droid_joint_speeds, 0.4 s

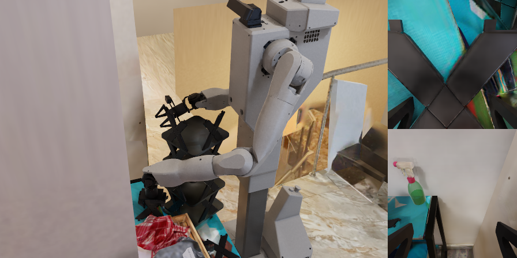R joints 32 -3 -3 126 -5 -25 0, 443 -242 270, 93 1 -36, 0 -100 -2, 89. L joints 34 19 -59 -58 -39 8 68, 576 76 9, -6 -10 -99, -92 38 1, 80. Camera 879 1502 1443, -28 -78 -56, -94 34 0

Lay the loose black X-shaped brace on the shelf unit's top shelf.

[0.00, 0.00, 0.00, 0.00, 0.00, 0.00, 0.00, 0.01, 0.02, -0.01, -0.01, 0.04, 0.00, -0.03, -0.02, 0.56]
